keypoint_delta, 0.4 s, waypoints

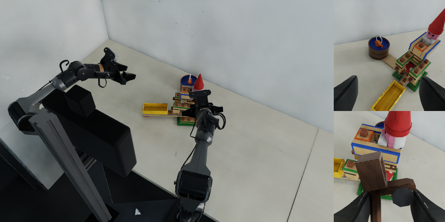R 135 913 724, 0 62 79, 100 -7 6, 42. L -169 827 845, 73 50 46, 57 -8 -82, 64. Camera 1176, -1 79 61, 100 1 0

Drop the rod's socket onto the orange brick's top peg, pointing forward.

R459495506533440535448463523 L500500500502500496497500504
